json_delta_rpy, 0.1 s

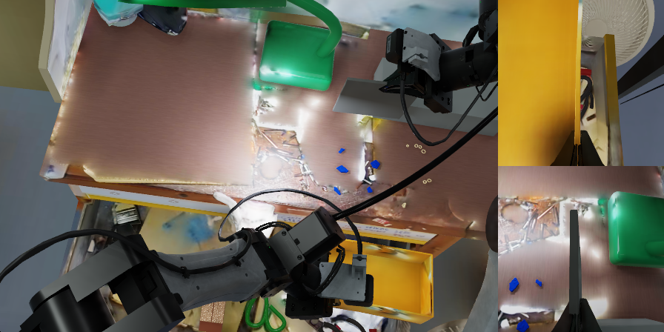R 475 -291 165, 24 64 -73, 97 -16 18, 3. L 189 -210 -21, -16 -64 -75, -98 20 4, 3. Camera 7 16 843, 44 -11 -89, -6 -99 9

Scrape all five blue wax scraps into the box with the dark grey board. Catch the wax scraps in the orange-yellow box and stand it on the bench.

{"right": {"position": {"x": -0.1, "y": 0.3, "z": -1.2}, "grip": 0.00}, "left": {"position": {"x": 1.4, "y": 0.0, "z": -3.0}, "grip": 0.00}}
